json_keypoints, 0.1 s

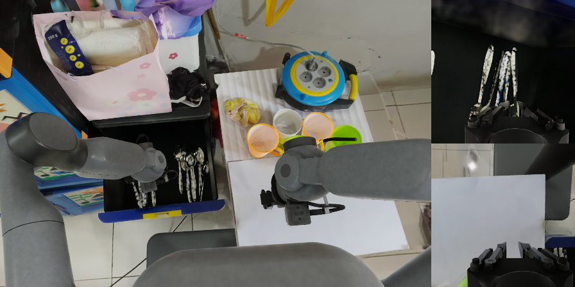R 253 -175 117, 0 0 -100, -4 100 0, 24. L 427 242 -180, 9 29 -95, -29 92 25, 16. Camera 102 -17 976, 36 -2 -93, -6 -100 0
{"right": {"points": [252.4, -175.0, 237.1, 253.4, -196.8, 117.1, 251.7, -153.0, 117.1]}, "left": {"points": [415.6, 207.3, -65.7, 421.3, 258.9, -175.3, 431.9, 225.7, -184.5]}}

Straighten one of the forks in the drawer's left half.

{"right": {"points": [252.4, -175.0, 237.1, 253.4, -197.1, 117.1, 251.6, -152.7, 117.1]}, "left": {"points": [413.3, 210.3, -67.5, 418.6, 264.3, -176.1, 429.8, 230.6, -186.0]}}
